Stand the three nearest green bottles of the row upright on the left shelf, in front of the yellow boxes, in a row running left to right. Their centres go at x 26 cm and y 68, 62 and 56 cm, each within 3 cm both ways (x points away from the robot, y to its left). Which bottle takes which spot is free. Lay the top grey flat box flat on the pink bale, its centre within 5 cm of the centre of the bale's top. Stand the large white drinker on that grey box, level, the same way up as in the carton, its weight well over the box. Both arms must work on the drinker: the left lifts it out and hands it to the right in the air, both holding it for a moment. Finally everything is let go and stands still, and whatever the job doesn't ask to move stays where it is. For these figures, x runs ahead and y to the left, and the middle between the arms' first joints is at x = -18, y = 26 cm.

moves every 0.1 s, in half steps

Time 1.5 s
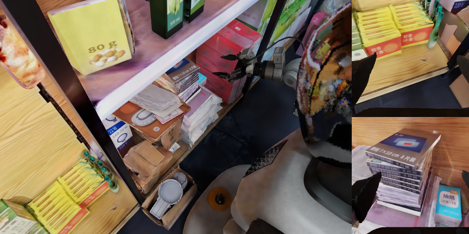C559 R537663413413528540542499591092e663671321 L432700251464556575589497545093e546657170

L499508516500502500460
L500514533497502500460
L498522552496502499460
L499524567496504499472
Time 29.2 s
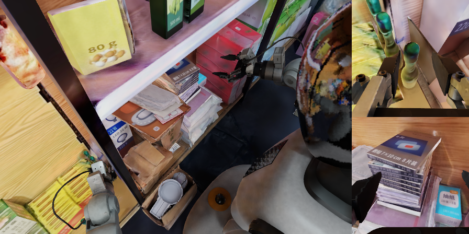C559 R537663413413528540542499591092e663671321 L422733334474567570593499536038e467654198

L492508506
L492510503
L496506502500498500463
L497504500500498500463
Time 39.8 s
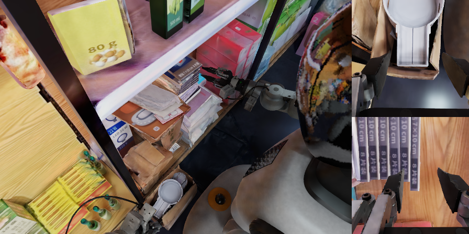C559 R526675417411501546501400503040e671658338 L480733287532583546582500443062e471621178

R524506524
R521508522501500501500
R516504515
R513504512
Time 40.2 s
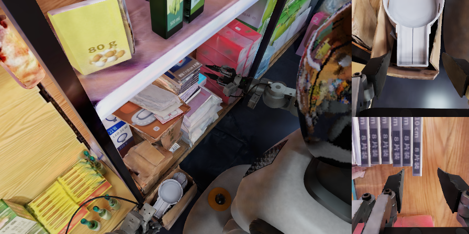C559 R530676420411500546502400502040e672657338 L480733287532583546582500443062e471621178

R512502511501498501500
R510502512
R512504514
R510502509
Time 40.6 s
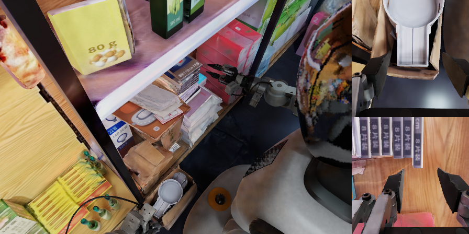C559 R532676422411499545502400502040e672656338 L480733287532583546582500443062e471621178

R506502505
hold
hold
hold
R490498505
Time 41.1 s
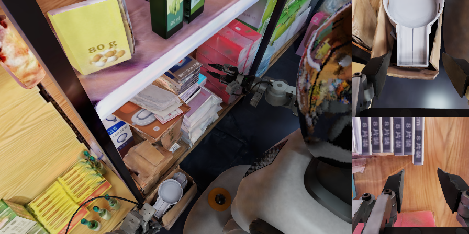C559 R532677423411499545502400502040e672656339 L480733287532583546582500443062e471621178

R482498511
R463500520
R450500528
R447498528
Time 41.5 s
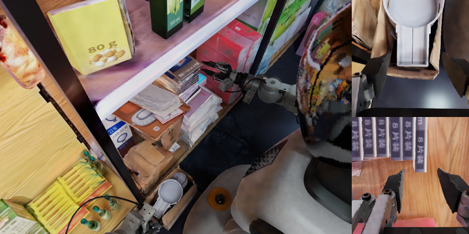C559 R525677427411499545502400502040e668660345 L480733287532583546582500443062e471621178

R453498525
R464500519
R483500509500498503460
R494502503500498503460
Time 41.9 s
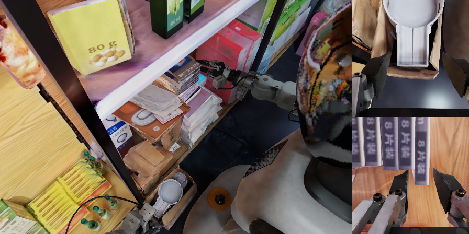C559 R520677430411498545503400502021e663664349 L480733287532583546582500443062e471621178

R499502501500500500471
R499498499500500500488
R499498499500500500488
R499498499500500500488
R504488496
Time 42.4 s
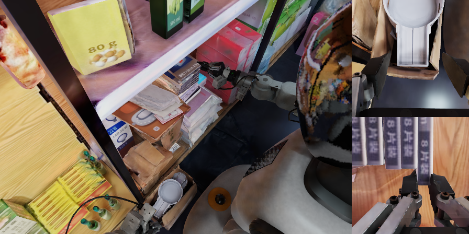C559 R520677430411498545503400502012e664664349 L480733287532583546582500443062e471621178

R508478494
R514464491
R518458489
R510472493
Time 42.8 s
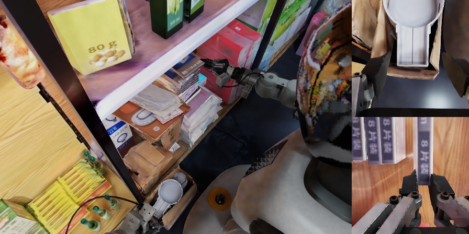C559 R523671429411498545503400502012e667661348 L480733287532583546582500443062e471621178

R501488496
hold
R499496499
R499496499
R499496499
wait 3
R514486502500504500490
R527472506501506499490
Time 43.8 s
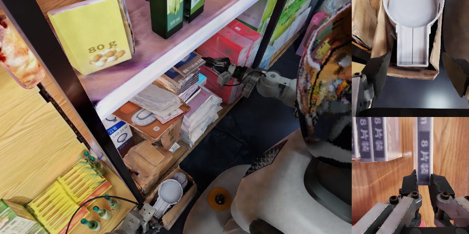C559 R525669429411498546503400502012e668659346 L480733287532583546582500443062e471621178

R553448508503510497490
R571432511501514496490
R571436514503516497490
R564450518503516500490
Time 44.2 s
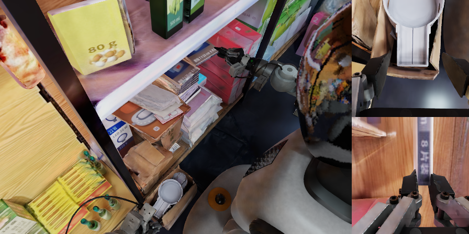C559 R537657432416500555501400500012e674654338 L480733287532583546582500443062e471621178

R562472527500518500490
R562480536500518497490
R561490540500520497490
R561494543500522500490
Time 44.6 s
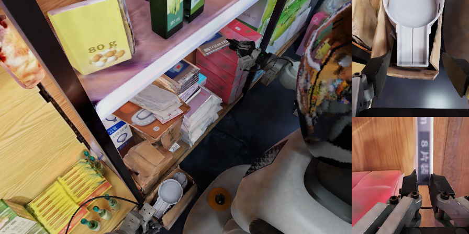C559 R550653440424500565500400500012e675653331 L480733287532583546582500443062e471621178

R558502543500522500490
R559502546499522499490e502500486
R560504547499522499490e502498491
R560504547499522499490
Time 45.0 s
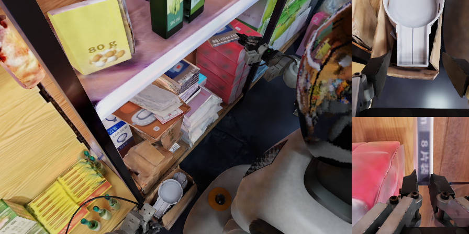C559 R561653449435501576499400501012e675654328 L480733287532583546582500443062e471621178

R562506548499522499490
R560502547500522500490
R560504547500522500490
R560510547499520499490
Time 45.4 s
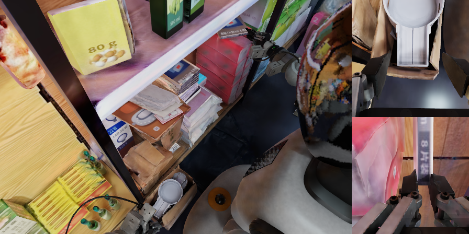C559 R573654458448502585499400501012e675656327 L480733287532583546582500443062e471621178

R545524536496514496490
R532534527493510496490
R513518515487504493520
R503498508480500490520
